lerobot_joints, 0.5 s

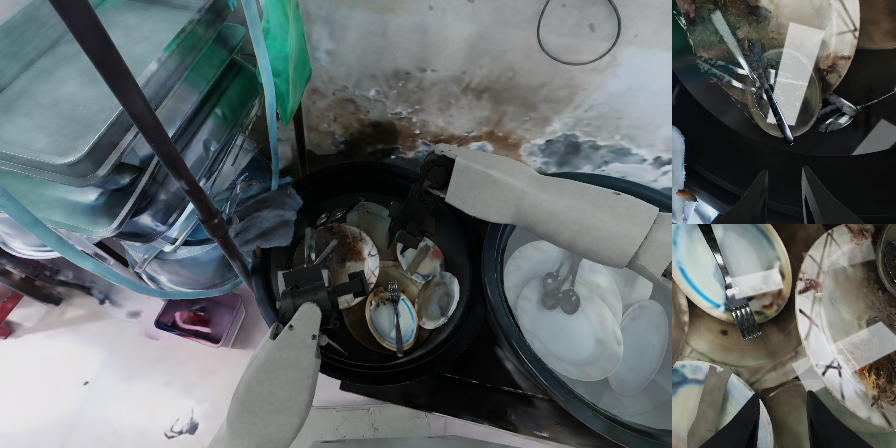R joints -54 -40 81 85 4 28 76, 493 -93 821, -38 30 -87, 41 90 13, 29. L joints -15 10 -24 -129 -103 38 91, 372 104 883, 41 7 -91, -88 -23 -41, 21. Torso joints -258. Base. Head -3 60. Camera 166 58 1511, 49 -2 -87, -3 -100 0
{"right_j1.pos": -54.1, "right_j2.pos": -40.3, "right_j3.pos": 81.3, "right_j4.pos": 84.8, "right_j5.pos": 3.8, "right_j6.pos": 27.9, "right_j7.pos": 75.8, "right_grip.pos": 32, "left_j1.pos": -15.4, "left_j2.pos": 10.2, "left_j3.pos": -24.1, "left_j4.pos": -129.2, "left_j5.pos": -102.7, "left_j6.pos": 38.1, "left_j7.pos": 91.3, "left_grip.pos": 24, "t1.pos": -258.2, "forward.pos": 0.0, "left.pos": 0.0, "turn_left.pos": 0.0, "pan.pos": -2.9, "tilt.pos": 60.1}

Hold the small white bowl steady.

{"right_j1.pos": -54.1, "right_j2.pos": -34.6, "right_j3.pos": 79.8, "right_j4.pos": 76.8, "right_j5.pos": -4.2, "right_j6.pos": 21.7, "right_j7.pos": 77.5, "right_grip.pos": 33, "left_j1.pos": -15.7, "left_j2.pos": 7.6, "left_j3.pos": -24.7, "left_j4.pos": -121.0, "left_j5.pos": -98.8, "left_j6.pos": 41.5, "left_j7.pos": 82.0, "left_grip.pos": 24, "t1.pos": -258.2, "forward.pos": 0.0, "left.pos": 0.0, "turn_left.pos": 0.0, "pan.pos": -2.9, "tilt.pos": 60.1}
